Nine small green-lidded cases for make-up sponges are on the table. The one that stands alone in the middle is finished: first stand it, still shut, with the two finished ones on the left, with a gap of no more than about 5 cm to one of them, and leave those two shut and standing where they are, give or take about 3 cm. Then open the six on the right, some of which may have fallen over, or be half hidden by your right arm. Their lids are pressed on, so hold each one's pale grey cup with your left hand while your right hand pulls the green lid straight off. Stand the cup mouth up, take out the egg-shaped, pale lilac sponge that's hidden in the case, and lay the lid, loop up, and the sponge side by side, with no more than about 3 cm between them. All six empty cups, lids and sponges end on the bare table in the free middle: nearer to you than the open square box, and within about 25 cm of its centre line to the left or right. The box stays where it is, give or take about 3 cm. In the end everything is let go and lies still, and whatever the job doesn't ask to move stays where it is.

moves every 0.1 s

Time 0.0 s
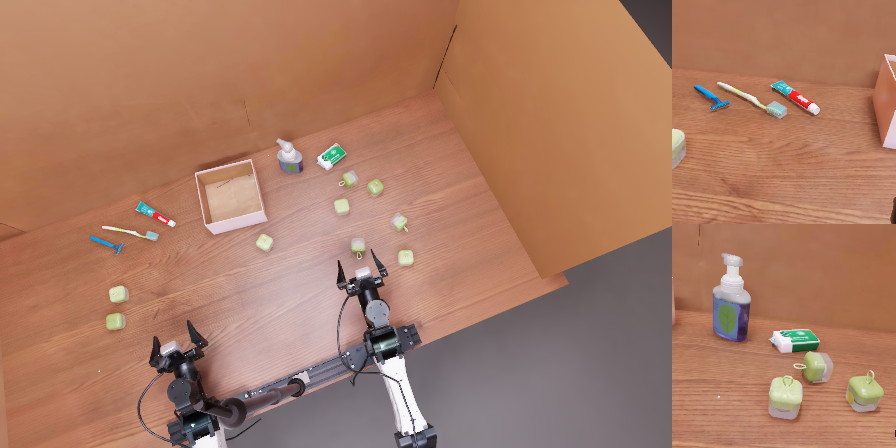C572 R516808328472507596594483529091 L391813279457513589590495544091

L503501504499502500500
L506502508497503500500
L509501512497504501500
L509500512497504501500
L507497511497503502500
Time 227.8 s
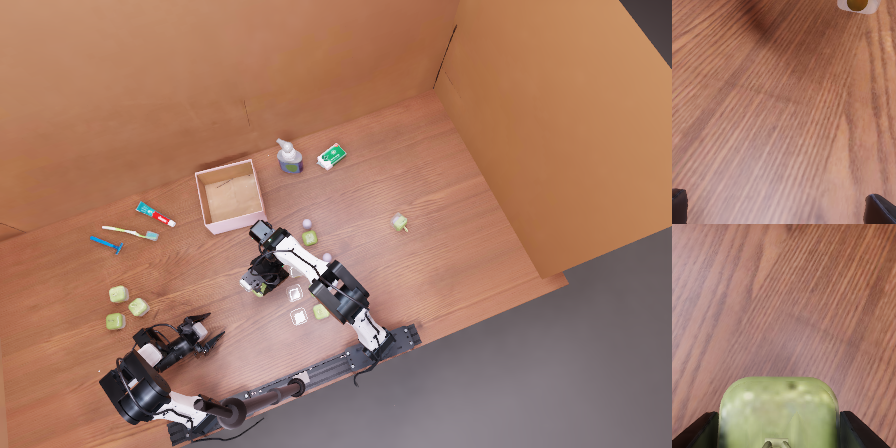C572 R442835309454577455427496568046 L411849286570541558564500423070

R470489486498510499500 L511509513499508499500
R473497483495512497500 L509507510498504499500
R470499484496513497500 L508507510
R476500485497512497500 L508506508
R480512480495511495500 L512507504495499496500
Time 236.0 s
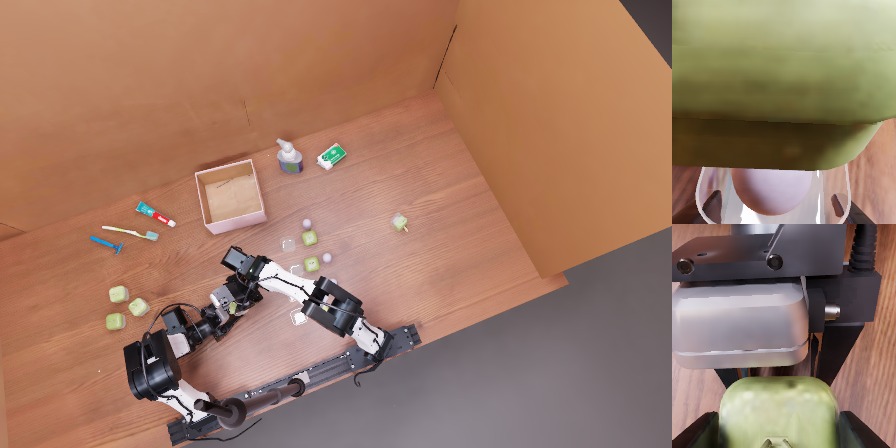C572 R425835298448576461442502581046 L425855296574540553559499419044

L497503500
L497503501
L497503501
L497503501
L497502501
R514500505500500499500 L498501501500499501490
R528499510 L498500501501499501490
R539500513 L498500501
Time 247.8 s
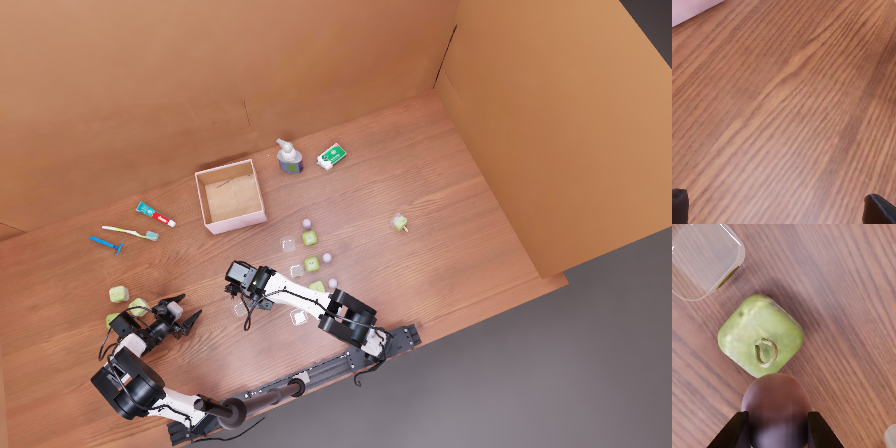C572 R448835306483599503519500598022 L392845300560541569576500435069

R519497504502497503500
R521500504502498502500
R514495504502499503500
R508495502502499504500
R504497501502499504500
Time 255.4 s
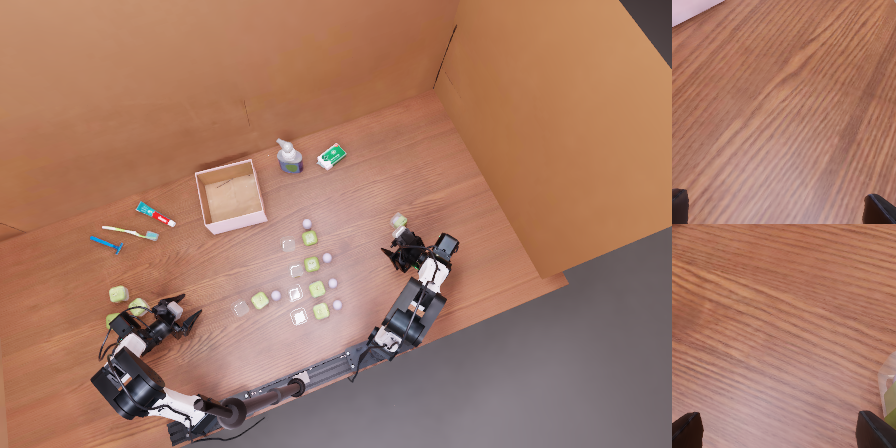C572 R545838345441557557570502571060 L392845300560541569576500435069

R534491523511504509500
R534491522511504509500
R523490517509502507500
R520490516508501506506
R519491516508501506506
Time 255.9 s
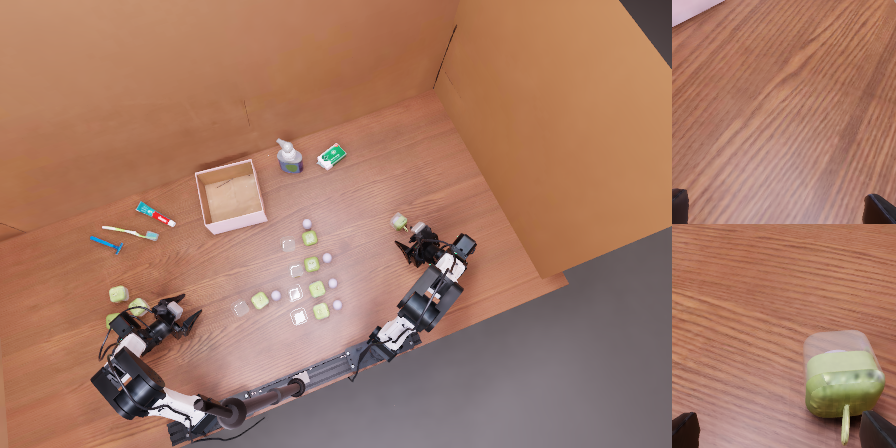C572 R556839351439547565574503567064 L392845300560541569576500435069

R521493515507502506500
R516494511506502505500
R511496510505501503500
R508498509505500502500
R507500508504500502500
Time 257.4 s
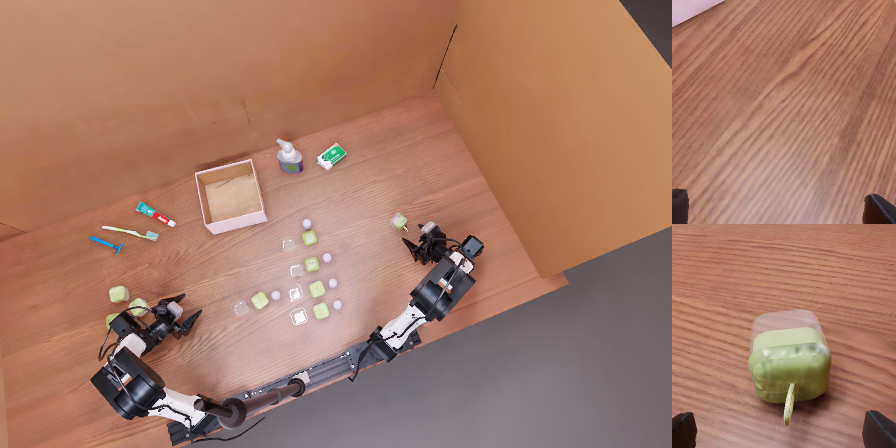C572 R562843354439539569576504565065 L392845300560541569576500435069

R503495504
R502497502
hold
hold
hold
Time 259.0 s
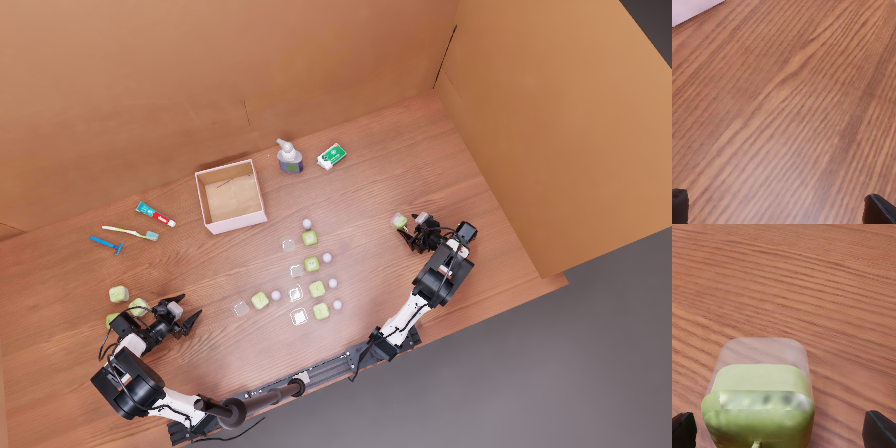C572 R559848364433537564568499573065 L392845300560541569576499435069

R487510500496500503500
R485511500495500503500
R483513498494500503500
R484513497494500503500
R486512495494500503500
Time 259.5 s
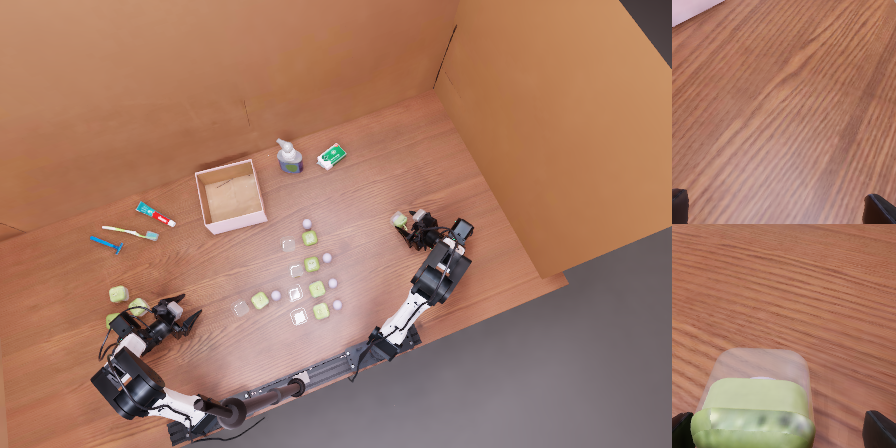C572 R557849366433537564568498573065 L392845300560541569576499435069

R489511493494500503500
R490510493494500503500
R490510493495500502500
R490509493495500502500
R492507494496500501500
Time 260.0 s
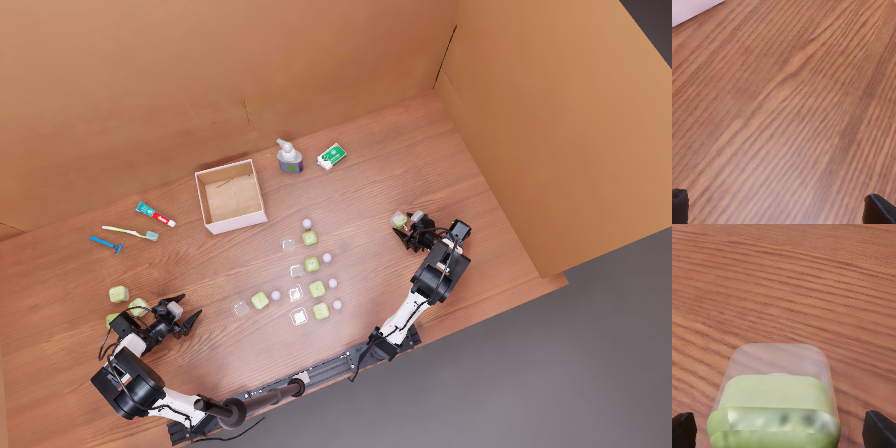C572 R555850365432537563568502573065 L392845300560541569576499435069

R496505497497500500500
R499503499
hold
hold
hold
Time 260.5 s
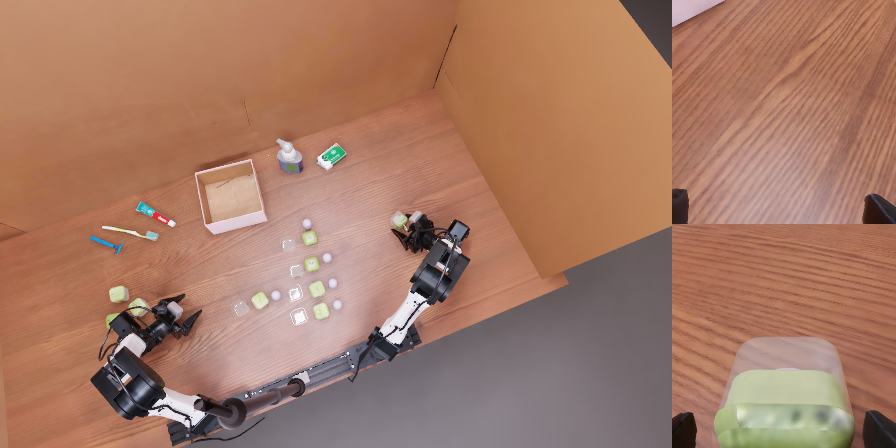C572 R554851365432538562568503573065 L392845300560541569576499435069

hold
R499500499500500500495
R500500500500500500495
R499500500500500500494
R500499501500500500494
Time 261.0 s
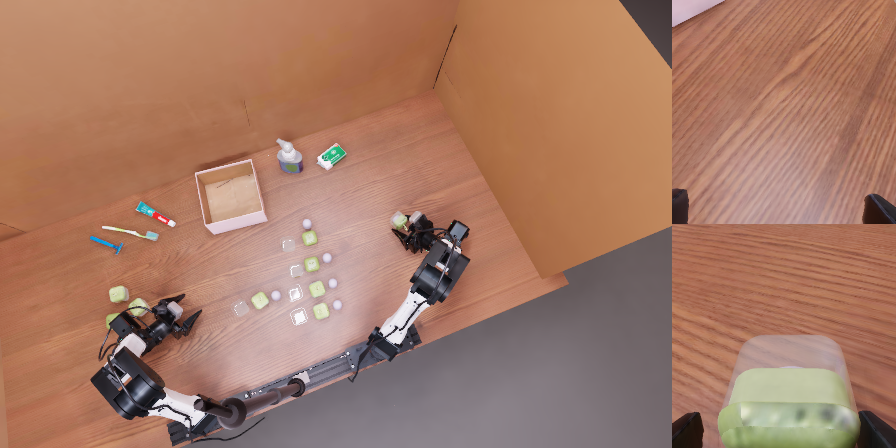C572 R554852364432539562568503573059 L392845300560541569576499435069

R500499500500500500494
R501499500500500500494
R501499500500500500494
R501499501501500500494
R501499501501500500494
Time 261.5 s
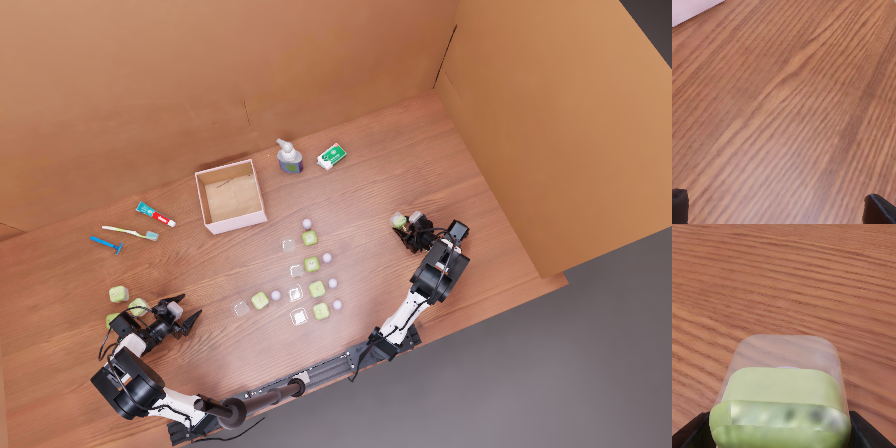C572 R554852364432539562568504573048 L392845300560541569576499435069

R501499500500500500494
R501499500500500500494
R501499501501500500494
R501499501501500499495
R501499500500500500507
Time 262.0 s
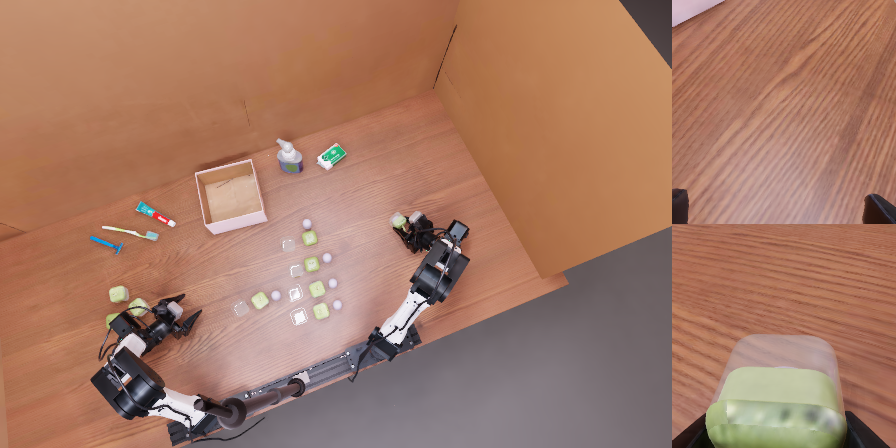C572 R554852364432539562568504573046 L392845300560541569576499435069

R505484506503500499500
R509469513505500497500
R510463514503500493500
R510459514503499489500
R507463511500498484500
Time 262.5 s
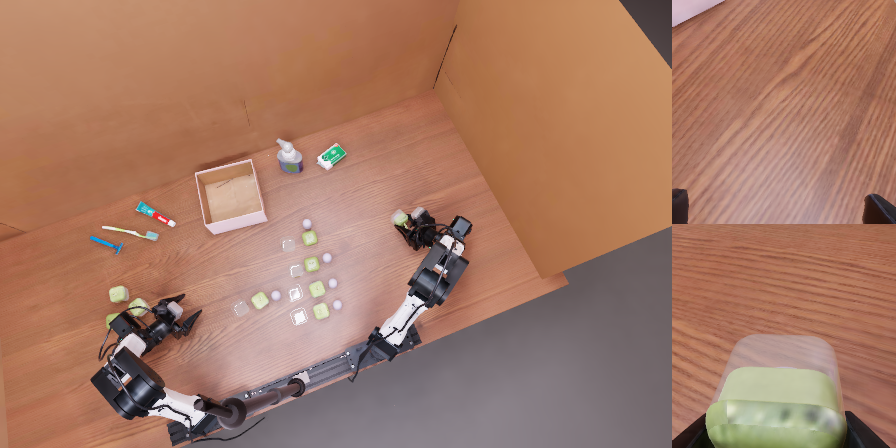C572 R555846365432542560568508573046 L392845300560541569576499435069

R503469509496497480500
R497475507494495477500
R496478507495493475500
R492482503494492475500
R488486499492492475500
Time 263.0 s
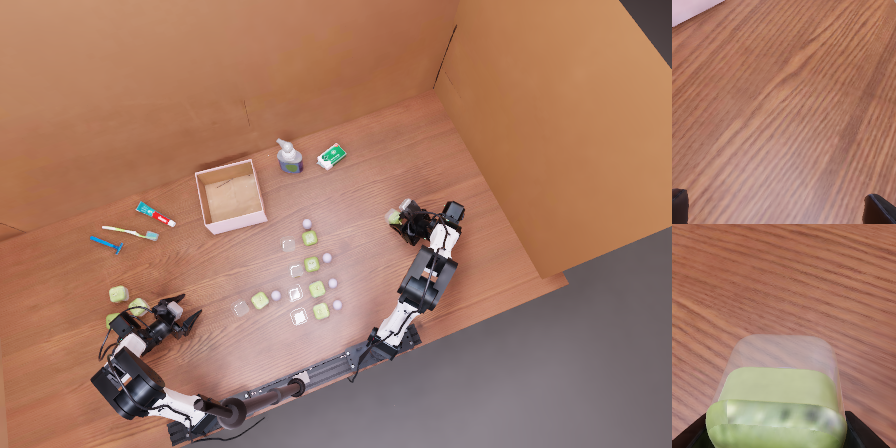C572 R549841363437565544562508578046 L392845300560541569576499435069

R487488496492491475500
R488489496493491474500
R490490496493491474500
R490491495493491474500
R490489498494491474500
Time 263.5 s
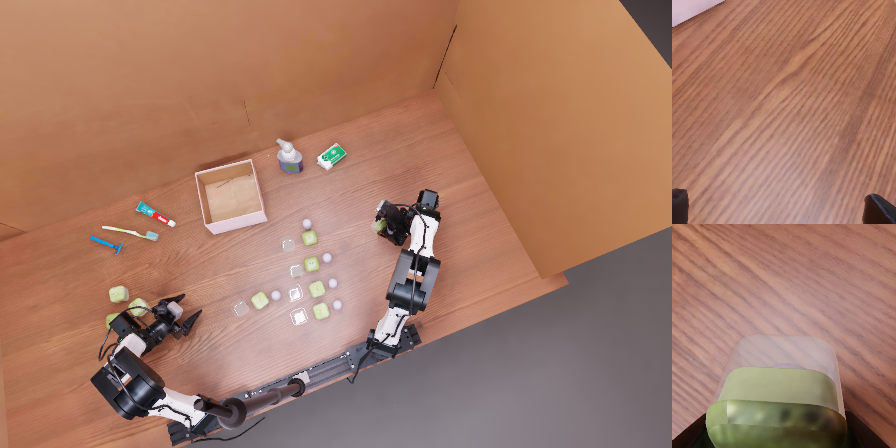C572 R539843357451585519551509586046 L392845300560541569576499435069

R491487500495491475500
R492486503497492474500
R493485504498492474500
R493485503499493474500
R493485504500493474500
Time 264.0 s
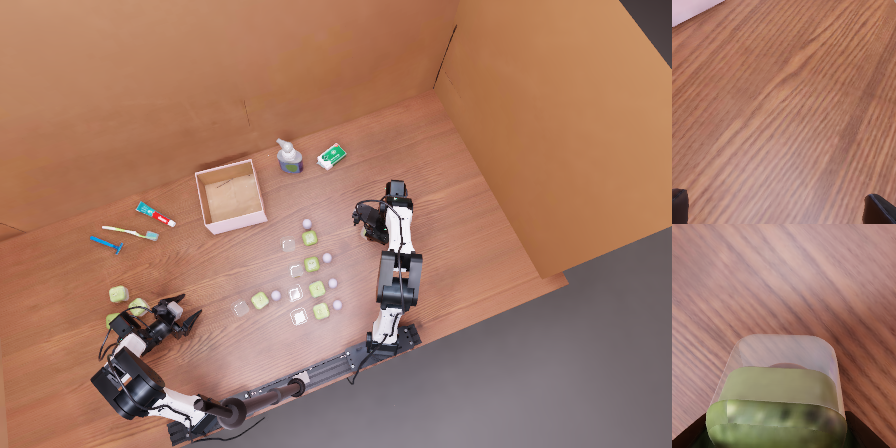C572 R531843353475597501538509592046 L392845300560541569576499435069

R493486504500493474500
R493487505500493474500
R494489505500493474500
R495492505499493475500
R494495504498494475500
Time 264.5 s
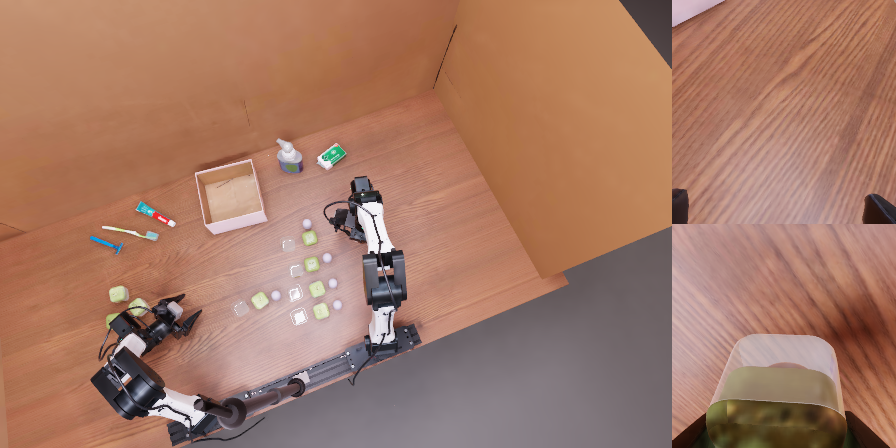C572 R524841351504600492526507596046 L392845300560541569576499435069

R492496504499494475500
R492500505501494475500
R494505506502494476500
R500503507503497482500
R505505509504499488500
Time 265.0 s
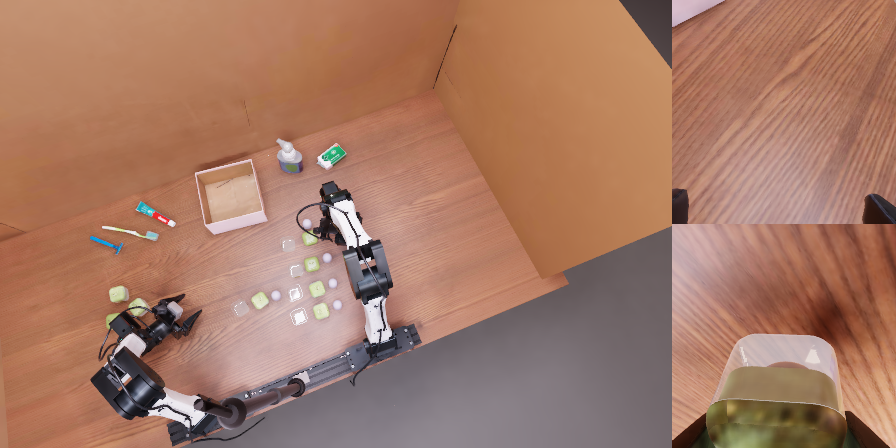C572 R519844349529595488517508598046 L392845300560541569576499435069

R506504511506501493500
R504507510505501496500
R504509506503500497500
R504510502501500497500
R504511500501500496500
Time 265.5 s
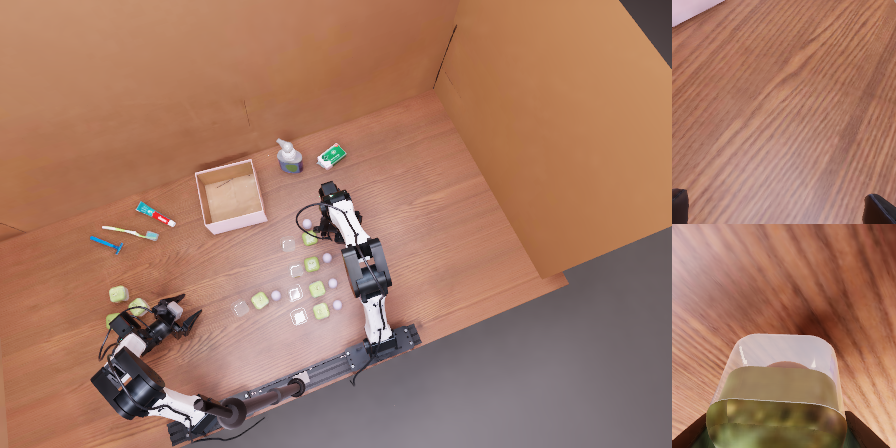C572 R519846351531595491518504598046 L392845300560541569576499435069

R505512499500500496500
R505511499500500496500
R504508499501500497500
R504506500501500497500
R504503500501500497500
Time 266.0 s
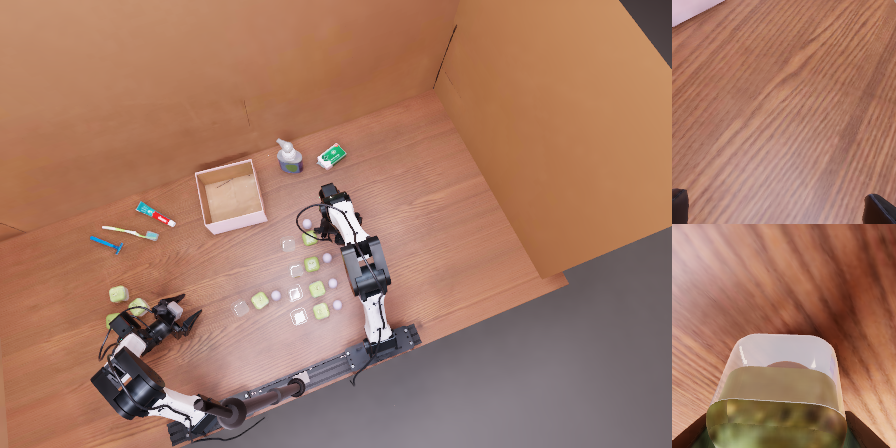C572 R519849351531594490518504598046 L392845300560541569576499435069

R504502500501500497500
R504502500501500497500
R504502500501500497500
R503502500
R503502499
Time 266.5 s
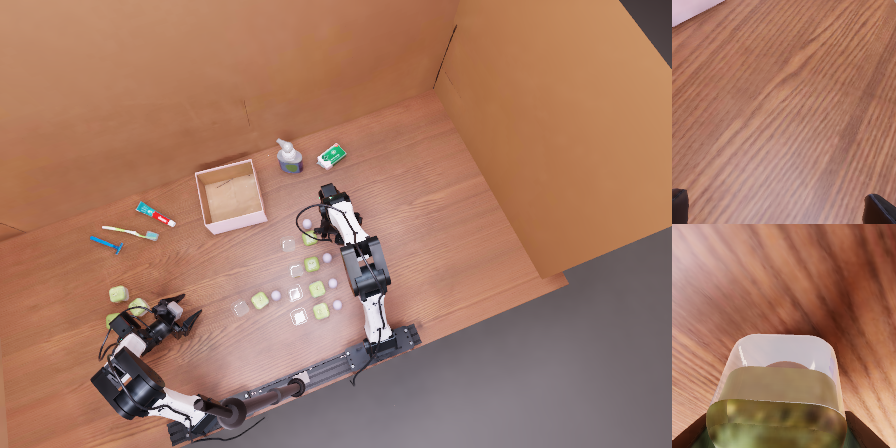C572 R520849351533594491518503598046 L392845300560541569576499435069

R502502499
R502502499
R502502499
R502502499
R502502499
R502502499
R502502499
R502502499
R502502499499500499528
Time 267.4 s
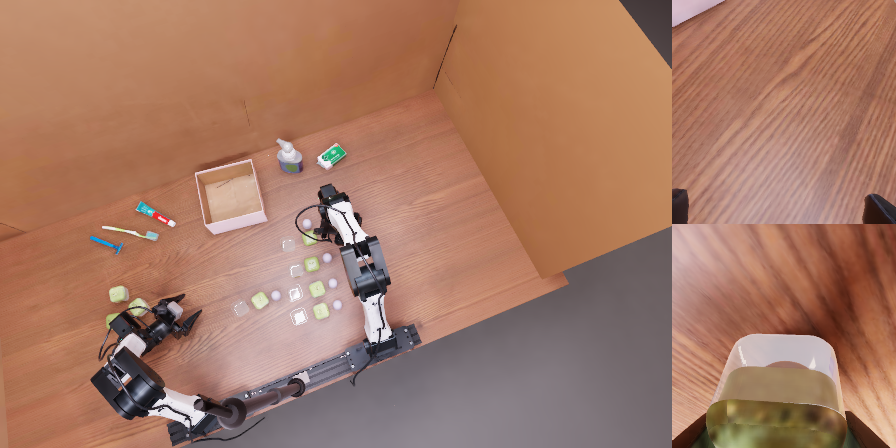C572 R520849351534594492518502598052 L392845300560541569576499435069

R502502499499500499528
R501500500499500500515
hold
R499498501
R499499502
R496484509503500502500
R493468516506500503500
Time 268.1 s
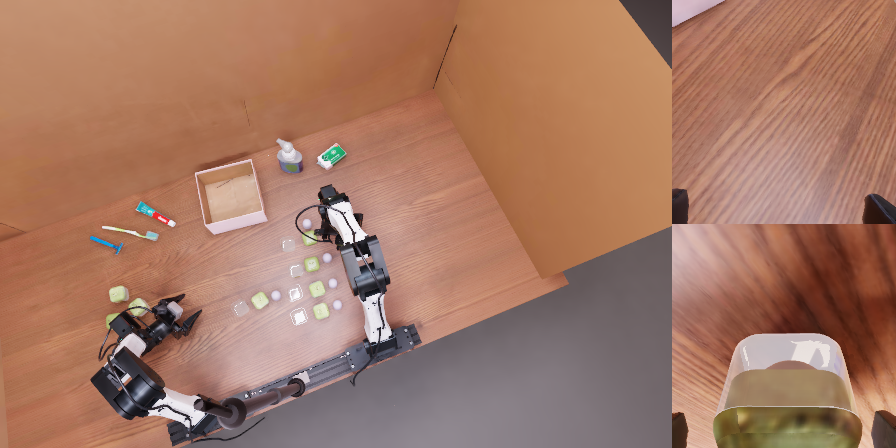C572 R520849350535593491518503598073 L392845300560541569576499435069

R493456516506500503500
R495449513507500503500
R497459507507500510500
R497469506508500518500
R498478502507500524500
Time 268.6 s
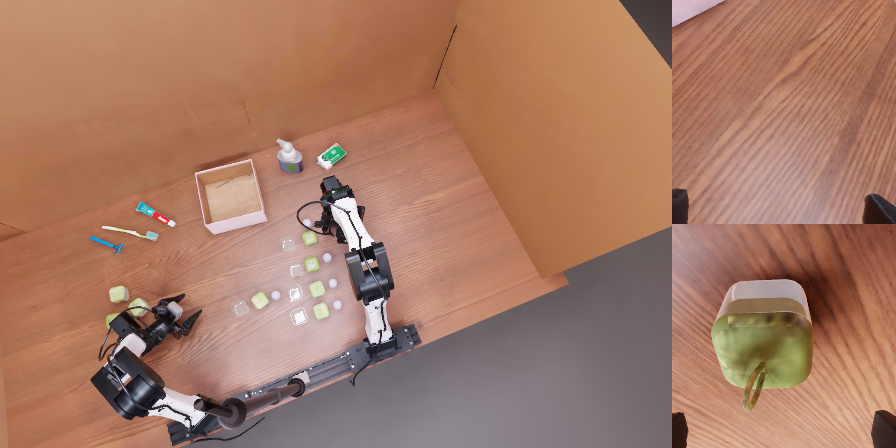C572 R521838353528596495519500598073 L392845300560541569576499435069

R498487494503498526500
R494492489501497527500
R492492489502496528500
R490489492503496529500
R489486495505496529500
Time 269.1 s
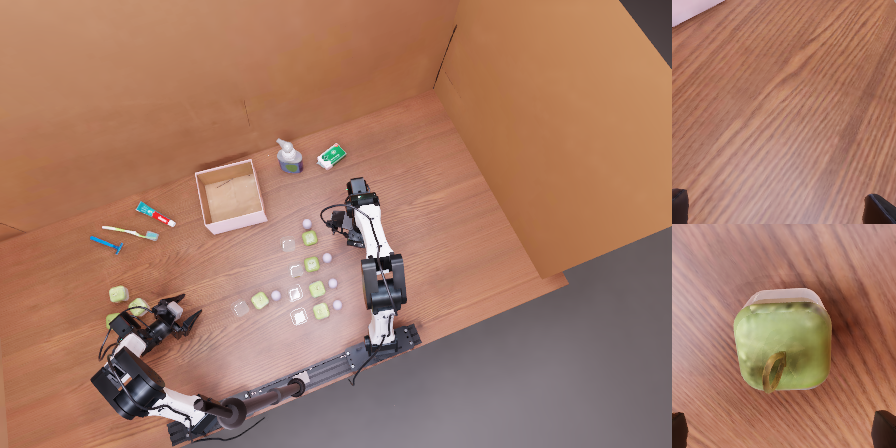C572 R522838350499600496521504598073 L392845300560541569576499435069

R488485498506496530500
R488484497506496530500
R487484498507496530500
R487483499508496530500
R486482499508496530500
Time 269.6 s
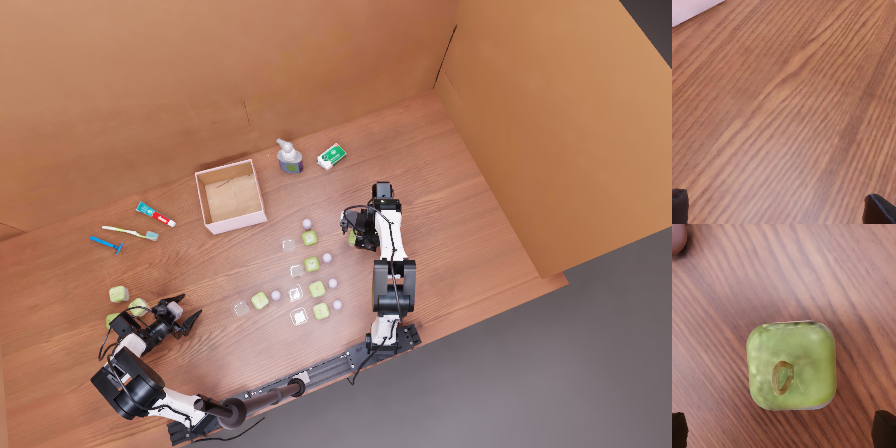C572 R522838350467594500521507598073 L392845300560541569576499435069

R487482499509496531500
R487484500510497530500
R488486500509497529500
R488497501507497521500
R488507503506497514500
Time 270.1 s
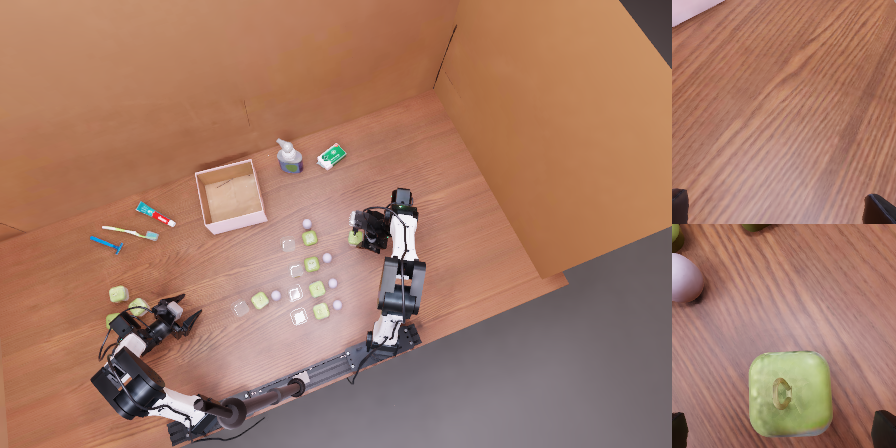C572 R521838351443582508519504598073 L392845300560541569576499435069

R489515501503497509500
R492512498501498507500
R493508498501499506500
R494507499501499505500
R494507499500499505500
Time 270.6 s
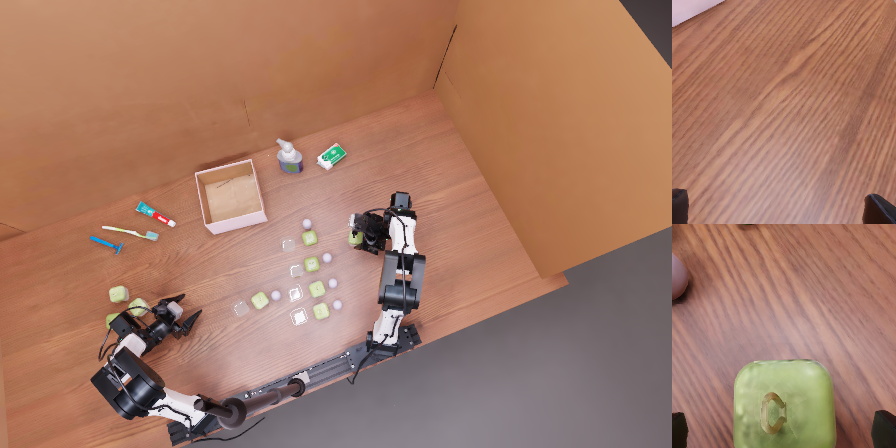C572 R520844351440580508518503598073 L392845300560541569576499435069

R495507499500499505500
R495506499501499505500
R494505499501499505500
R495505499501499505500
R495503499500499504500
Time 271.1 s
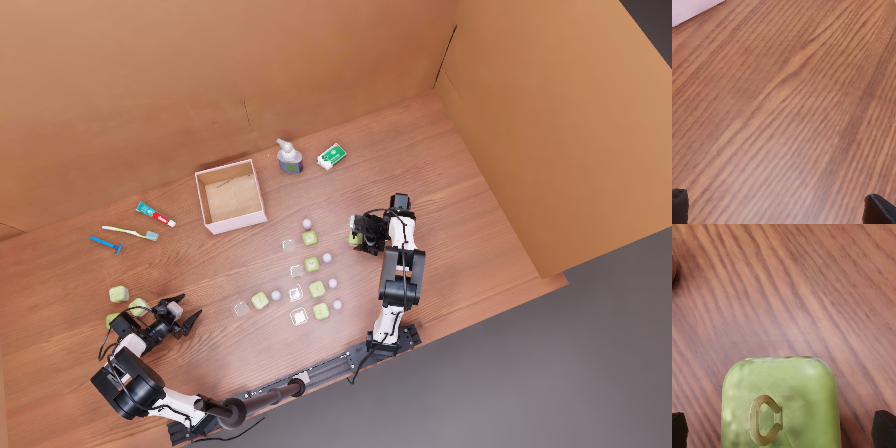C572 R520848351440579508518504598073 L392845300560541569576499435069

R495500499500499504500
R495498499501499504500
R495497499501499504500
R495497499501499504500
R495497499501499504500
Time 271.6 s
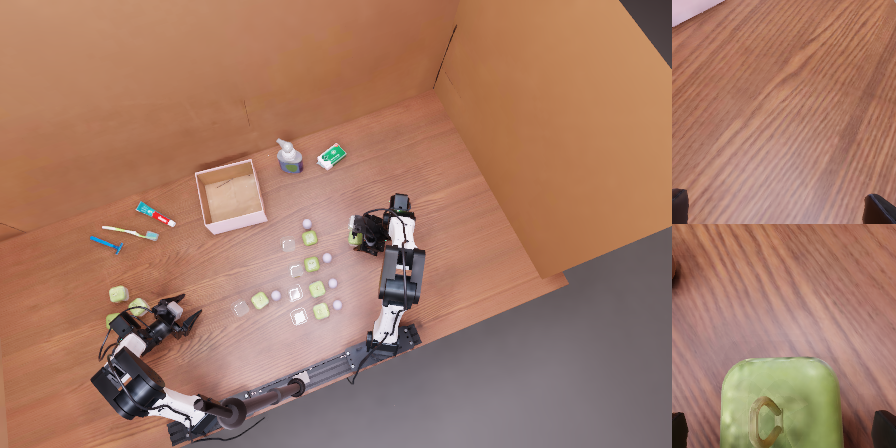C572 R519848351439579508517504598073 L392845300560541569576499435069

R496497499501499504500
R497498499
R498499500
hold
hold
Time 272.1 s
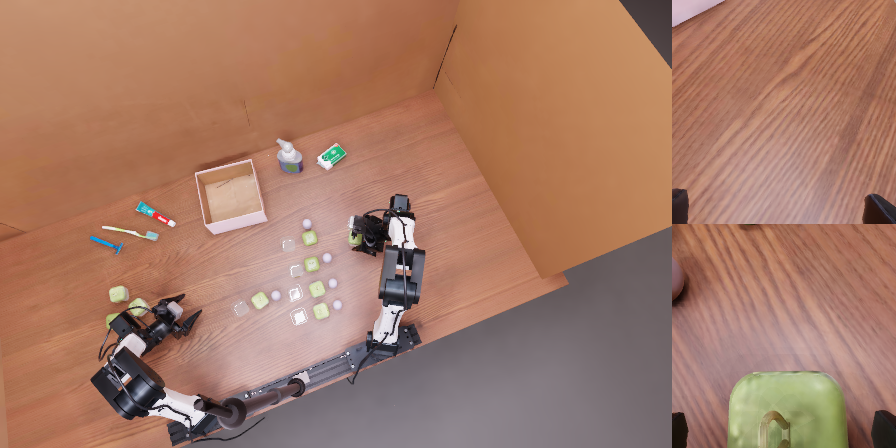C572 R518848351436577508516504599073 L392845300560541569576499435069

hold
hold
R501500500500501499495
R501500500500501499495
R501500500499501500494
R501499500500500500494
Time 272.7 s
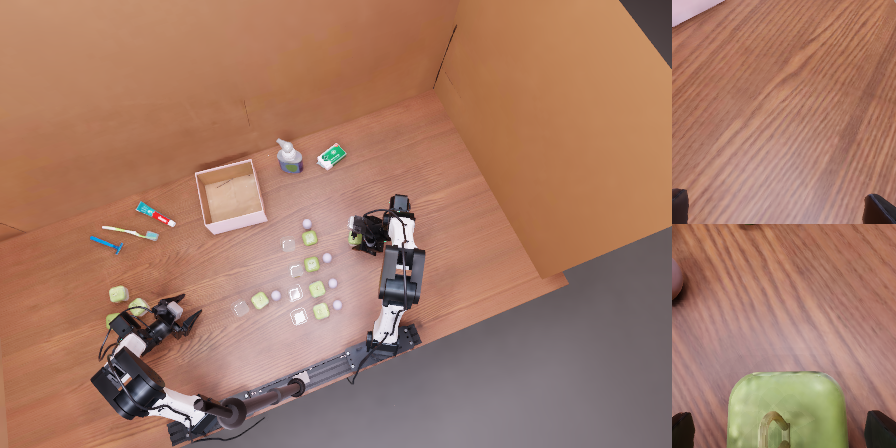C572 R518848351436577508516503599066 L392845300560541569576499435069

R501499500500500499494
R501499501500500499494
R500500500500500500494
R501499501500500499494
R501499501500500499494
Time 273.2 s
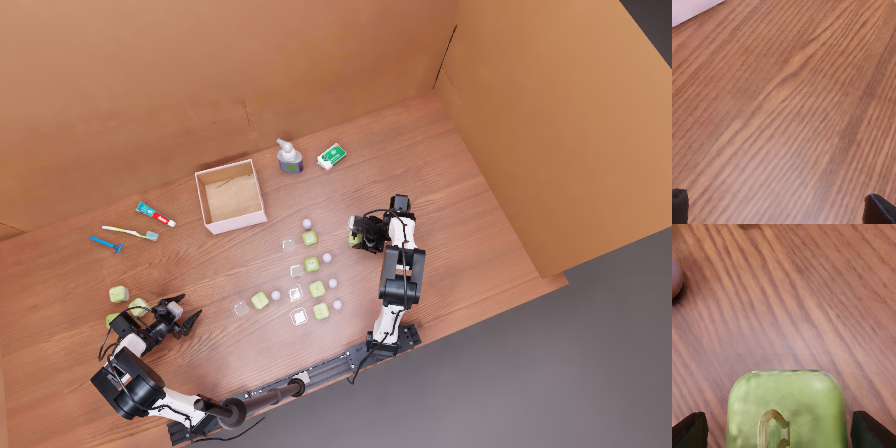C572 R518848351436577508516503599055 L392845300560541569576499435069

R501499501500500499494
R501500502501500499494
R501499502501500499494
R500500501500500500494
R500499501500500500494
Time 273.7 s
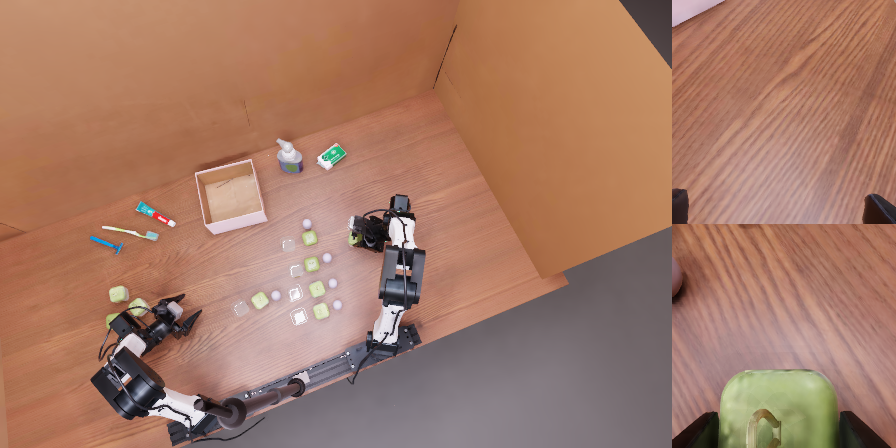C572 R518848351437577508516503599046 L392845300560541569576499435069

R500499501500500500494
R500499502501500500495
R500499502501500500495
R501486508502500499507
R502472513504500499500
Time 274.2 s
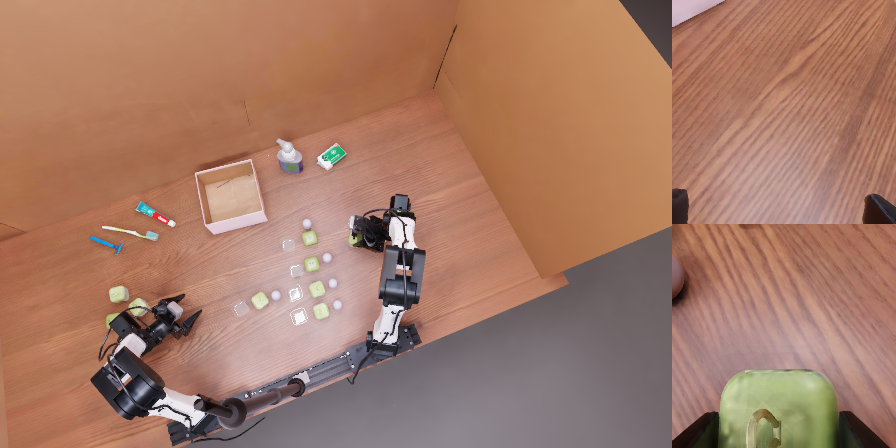C572 R518847351437577507516504599046 L392845300560541569576499435069

R502469517506500499500
R496462511507497500500
R489456503505494500500
R490462503506494500500
R479466502508492500500
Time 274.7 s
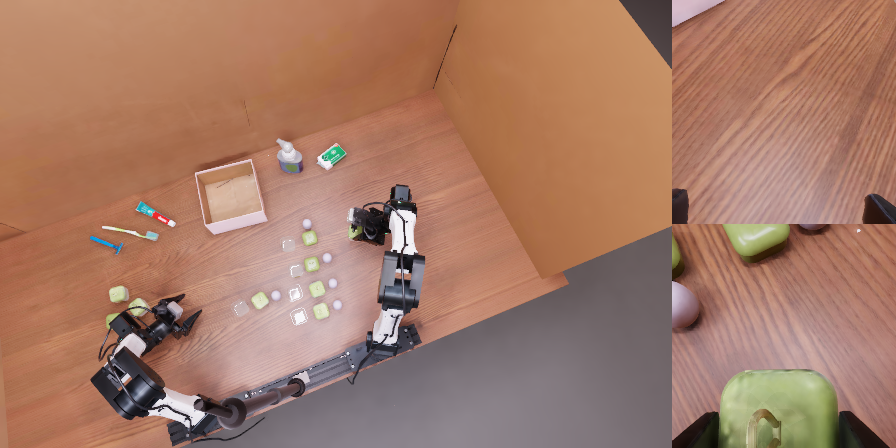C572 R517836353437577506514503599046 L392845300560541569576499435069

R469471495506490500500
R465472492505490500500
R463472492506491500500
R462474491505492501500
R468478492503494501500
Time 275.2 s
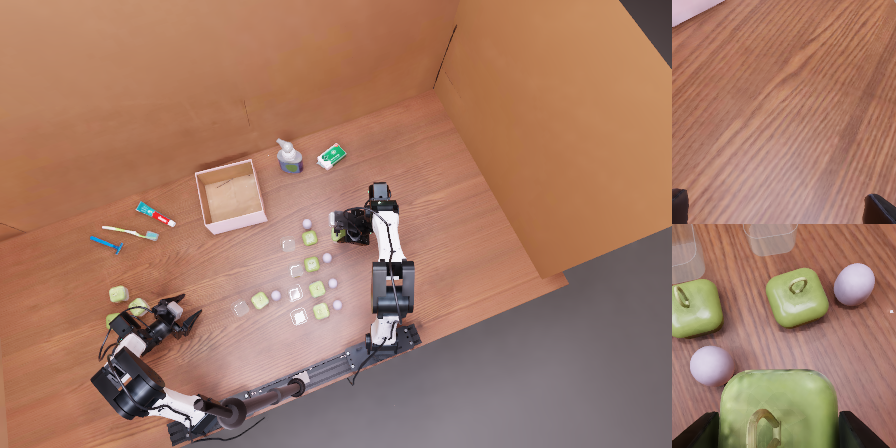C572 R503830349437577500500500600046 L392845300560541569576499435069

R467484489502494501500
R464487487501493501500
R468488487501494501500
R468490485500494501500
R466493484500494501500
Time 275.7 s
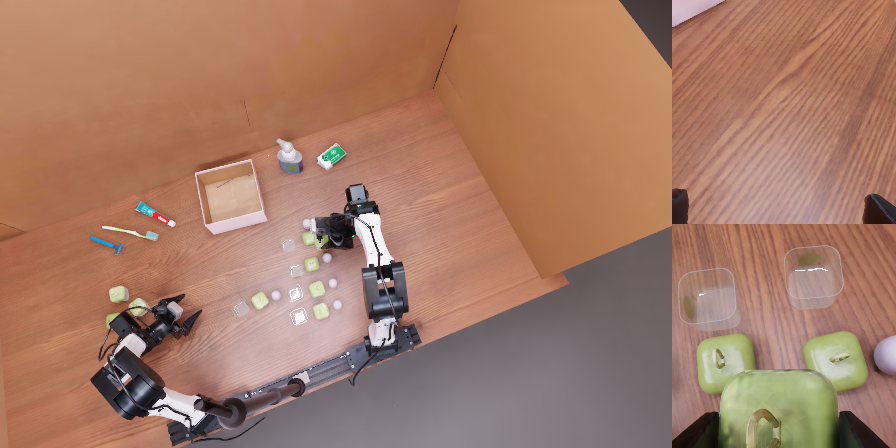C572 R491829344437577491490503599046 L392845300560541569576499435069

R470493486501495501500
R469495484500495501500
R467497482499494500500
R472498483499495500500
R469498483499494500500
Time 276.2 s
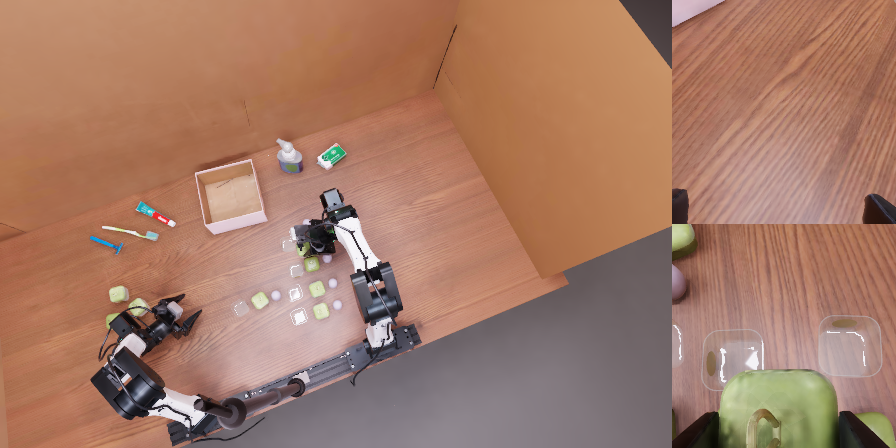C572 R478829338439577484480504598046 L392845300560541569576499435069

R466498486500494500500
R469497488500495501500
R466497489500494501500
R464498491500494501500
R465499492500494501500
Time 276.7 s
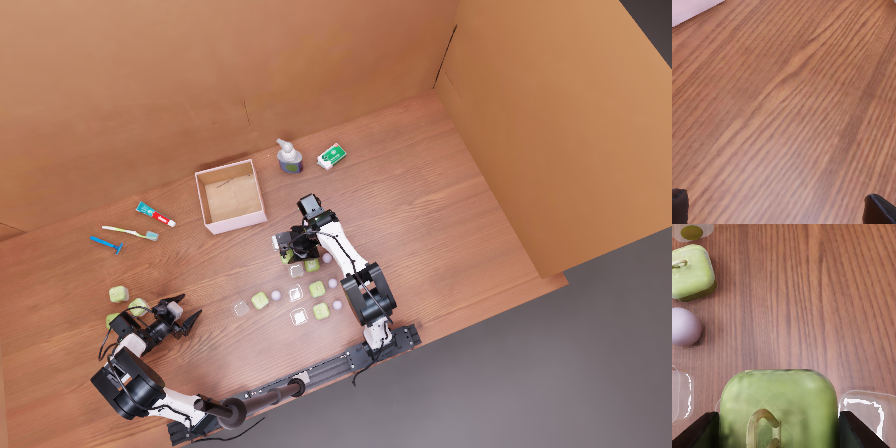C572 R465828333440577479470503595046 L392845300560541569576499435069

R464501490500494500500
R461502490500493500500
R462502490500493500500
R461504490499493501500
R460506490500493501500
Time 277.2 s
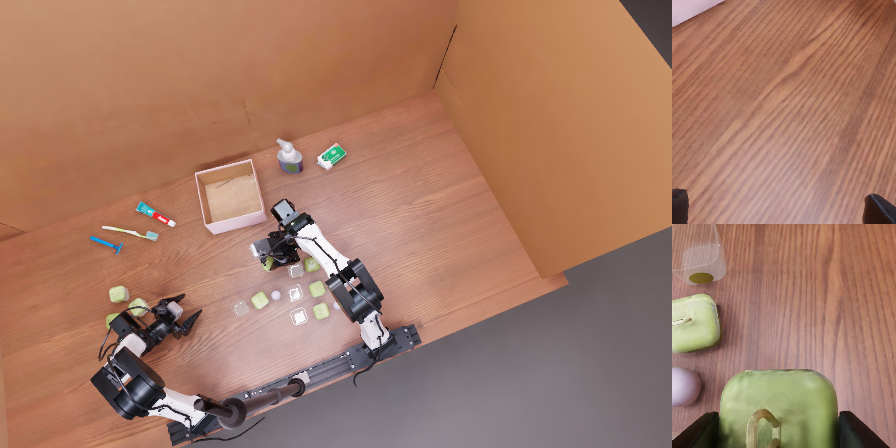C572 R450830328443578472460504592046 L392845300560541569576499435069

R460507490500493501500
R459508487500492500500 L510504506500504500500
R458509488500492500500 L520508512500508500500
R467507491500494501500 L521509512499508500500
R468508490499494500500 L526513516499510499500
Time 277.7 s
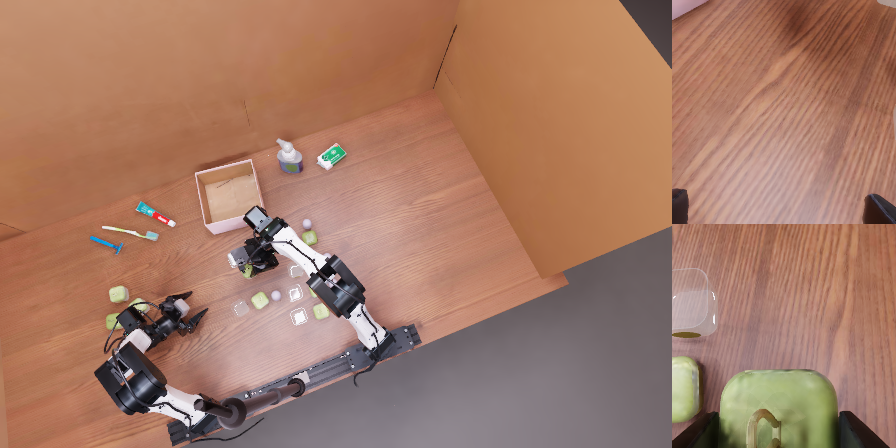C572 R435834324447578466451504587046 L398846302564541565571500430069

R466508490500494500500 L528514520499512500500
R473505491500495501500 L522512516499509499500
R475514488499494500500 L520511516499508500505
R473520489499494500500 L521512518499508500505
R478518491499495500500 L516510515499506500500
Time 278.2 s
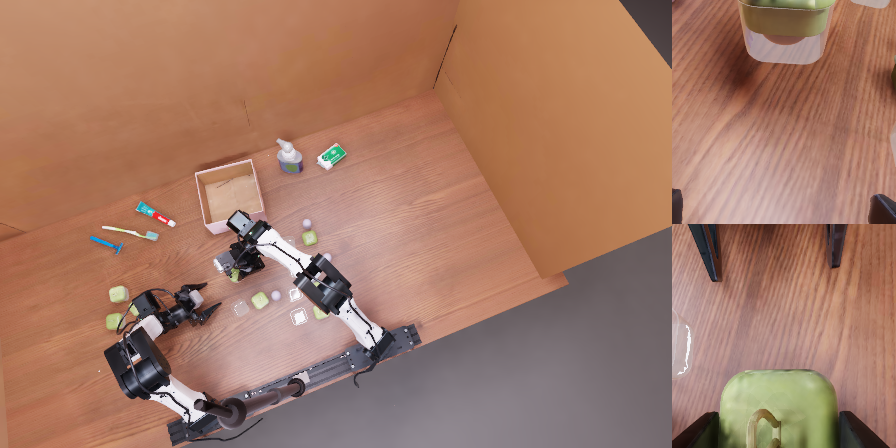C572 R425839321449578463444504583046 L407850308572541555561500421074

R484525490499497500500 L515510512499503500500
R488524494 L511509511
R492526495 L512511508497500498500
R499524491497499497500 L518514504494500497500
R502520489496499496500 L519516503493499497500
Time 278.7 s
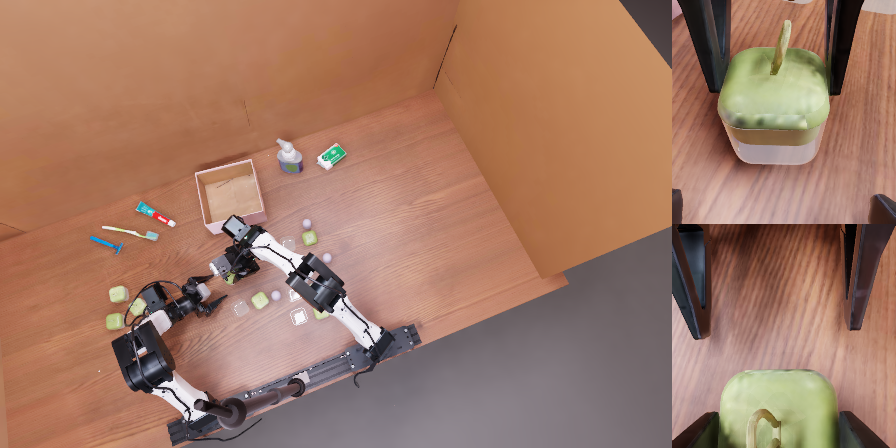C572 R421845322448577463443501582046 L411851314573540556559506420074

R502514490497499497500 L518515502493499497500
R502510491498499498500 L516516500492499497500
R502509491498499498500 L514516499492499497500
R502509491498499498500 L513515499493499498500
R501508493 L512514499494499498500
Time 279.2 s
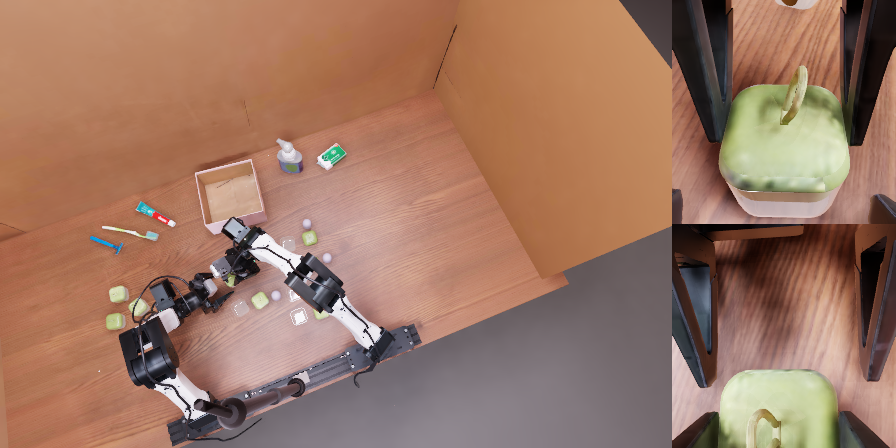C572 R421847320449577462442502582046 L415852317573539556559504420074

R501506496 L512514499494499498500
R501504498 L512514498494499499500
R501502499 L510514496494499499500
R501502499 L507513495494500499500
R501502499 L505512495495500499500
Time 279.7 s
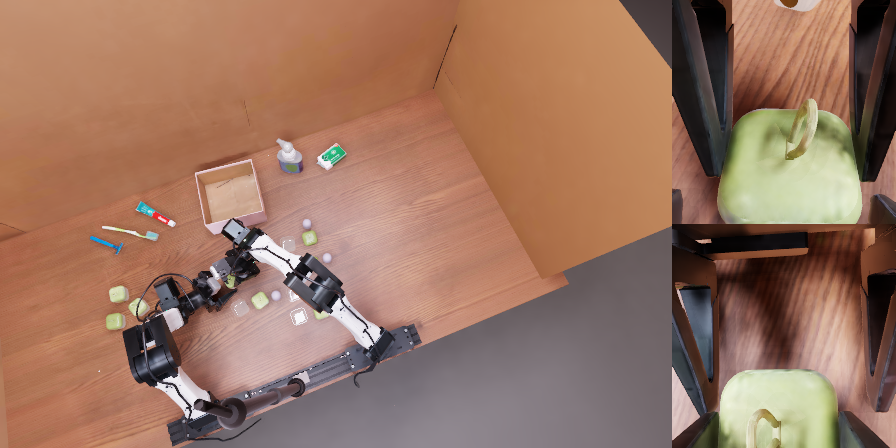C572 R421848319449577462442503582046 L417853318573540555560502420074

R502502499 L504511495496500499500
R501502499 L504510496496500500500
R501502499 L504510496496500500500
R502502500 L504509496497500500500
R502502500 L503506497
